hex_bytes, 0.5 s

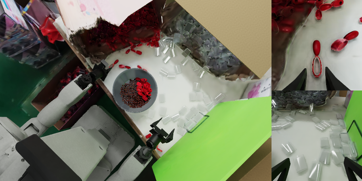R 168 1085 -80, 63 38 68, 74 -2 -68, 89. L -184 1190 281, 54 64 54, 71 0 -70, 31. Camera 1225, -1 99 11, 100 1 0

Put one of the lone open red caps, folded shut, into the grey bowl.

80080080080080080001E7DE7F88937FE7F6800A8F
